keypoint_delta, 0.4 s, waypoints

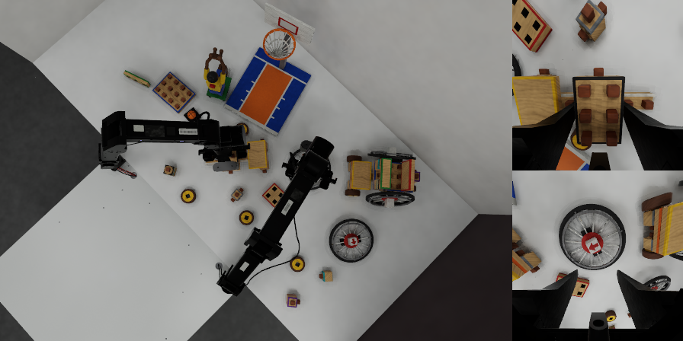R 175 1135 99, 14 99 -6, 93 -16 -34, 68. L -90 1187 175, 17 97 -20, -98 16 -7, 69. Camera 1233, 0 99 11, 100 0 0

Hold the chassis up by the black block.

R501500500502498499494501502 L500501499540493505460506500
